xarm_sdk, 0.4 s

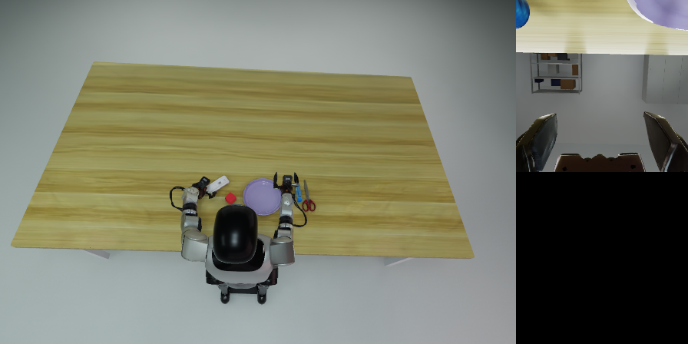R 423 -180 104, 98 1 -21, -1 100 -2, 80. L 364 193 19, 56 -31 -77, 48 88 0, 79. Camera -168 -50 1225, 47 0 -88, 4 -100 2
right.set_servo_cartesian([423.2, -180.0, 104.2, -175.4, 77.9, -174.9])
right.set_gripper_position(850)
left.set_servo_cartesian([363.7, 192.6, 19.2, -179.9, 39.4, 151.2])
left.set_gripper_position(837)

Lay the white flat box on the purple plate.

right.set_servo_cartesian([423.2, -180.2, 104.2, -175.4, 77.9, -175.0])
left.set_servo_cartesian([362.5, 190.0, 6.4, -179.8, 39.6, 151.1])
left.set_gripper_position(850)
